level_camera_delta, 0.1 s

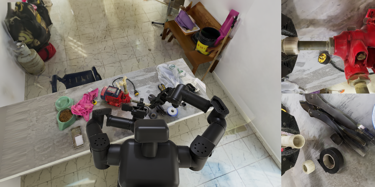R 60 1163 597, -59 81 4, -29 -17 -94, 31. L -11 1167 621, 4 72 69, 21 -68 70, 36. Camera 1228, -1 85 52, 100 1 0

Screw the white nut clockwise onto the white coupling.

R500500500500500500469 L500501499515499494464
